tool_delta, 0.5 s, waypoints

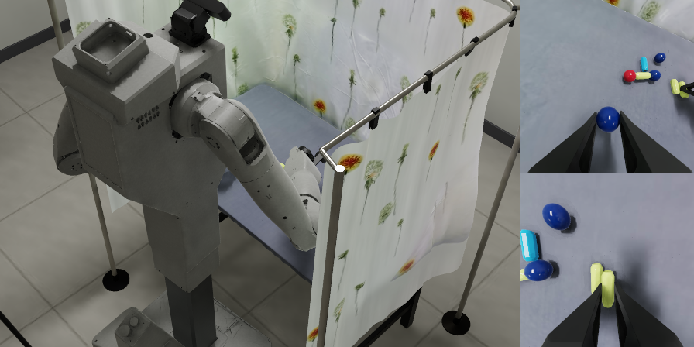R 169 1961 1840, 15 94 31, 72 11 -68, 18. L -93 1916 1940, 57 71 42, 77 -27 -59, 33. Base. Head 0 57. Camera 1989, 0 72 70, 100 0 0

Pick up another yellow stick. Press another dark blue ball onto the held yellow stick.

R499469469502502500486 L532523514474492491485 B500500500
